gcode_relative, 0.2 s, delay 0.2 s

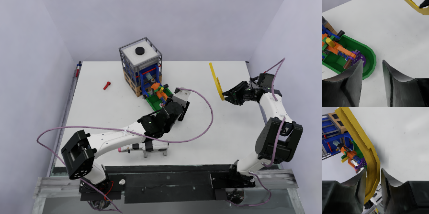R 381 -298 174, 60 49 -64, -45 -45 -77, 23. L 289 -54 240, 84 -46 -30, -49 -87 -4, 33. Camera -169 60 981, 52 -3 -86, -3 -100 2

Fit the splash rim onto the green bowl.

T1 G91 G1 X-7.6 Y14.2 Z7.0 A3.8 B2.4 C0.8 S0.0
T2 G91 G1 X-2.2 Y-3.1 Z7.3 A-4.6 B1.6 C-0.4 S42.6
